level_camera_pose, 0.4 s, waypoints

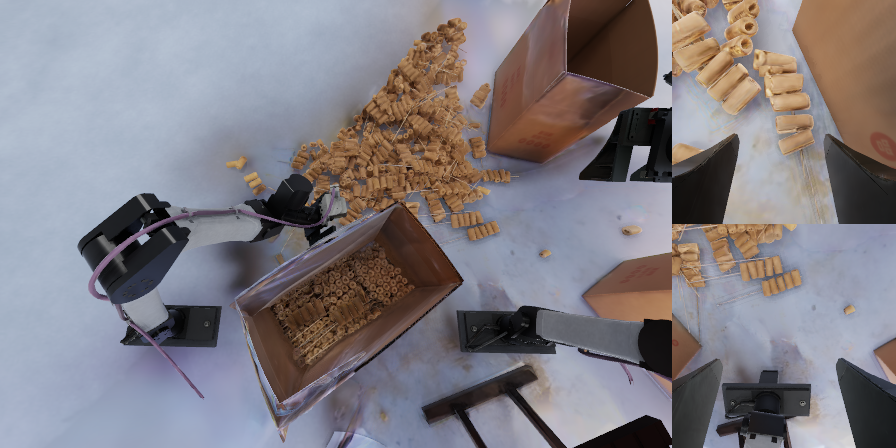R 467 414 213, -1 89 46, 100 2 -2, 87. L -15 734 204, 80 61 2, 13 -13 -98, 64. Camera 830, -1 96 28, 100 1 0
R617604303499589546600502498087 L496684301580561502513487402064

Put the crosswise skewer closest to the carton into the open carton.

L499691298576564512532480407064
